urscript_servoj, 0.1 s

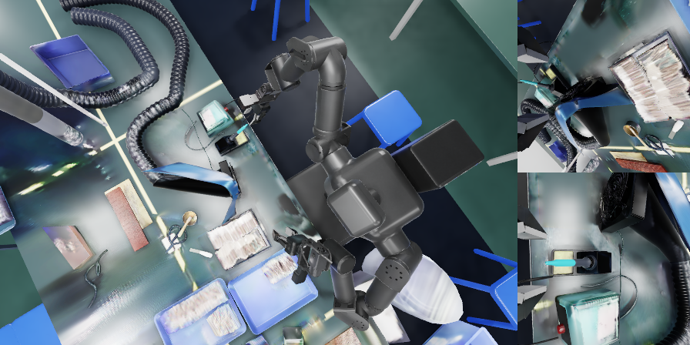R joints 155 -35 -80 -133 -89 -16 12, 120 -544 232, 51 -2 -86, -5 -100 -1, 53. L joints -40 31 -63 -155 138 -64 81, 277 -48 311, 21 -68 -70, 78 -32 54, 58. Camera 341 -102 1505, -9 -16 -98, -85 52 0
servoj([2.7094, -0.6140, -1.3993, -2.3153, -1.5467, -0.2866, 0.2175]) # right
rq_move(129) # right
servoj([-0.6988, 0.5438, -1.1079, -2.7088, 2.4065, -1.1215, 1.4114]) # left
rq_move(117) # left

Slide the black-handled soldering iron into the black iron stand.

halt
